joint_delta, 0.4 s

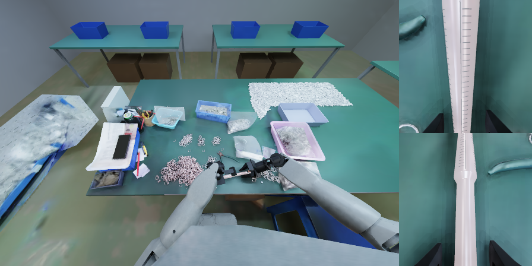R joints -2 -54 34 98 -7 3 63, 376 -200 20, -12 74 -67, 99 16 0, 36. L joints -6 6 -35 -107 -85 45 93, 348 -48 18, 4 -17 -99, -99 -17 -1, 31. Torso joints -288. Base. Camera 160 59 763, 57 0 -82, -1 -100 0

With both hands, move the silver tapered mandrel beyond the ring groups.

R501505501492501505499499 L499500500507505497491501 B500500500
